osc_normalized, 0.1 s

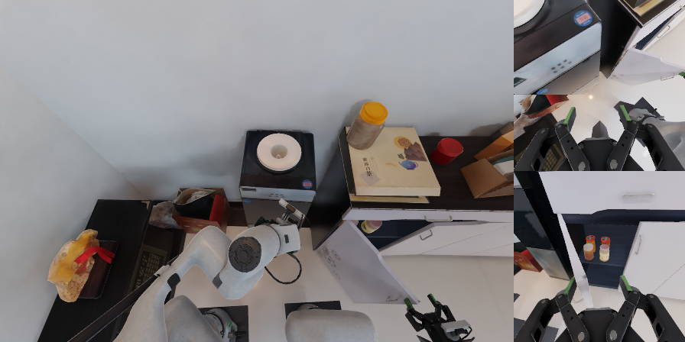R 79 -612 267, 94 10 -33, 11 -99 2, 86. L 290 -88 528, 37 -31 -88, -65 -76 0, 86. Camera 75 -20 1305, 51 1 -86, -4 -100 -4

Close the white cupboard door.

[0.057, -0.073, -0.003, -0.001, 0.000, -0.033, -1.00, 0.000, 0.000, 0.000, 0.000, 0.000, 0.000, -1.00]
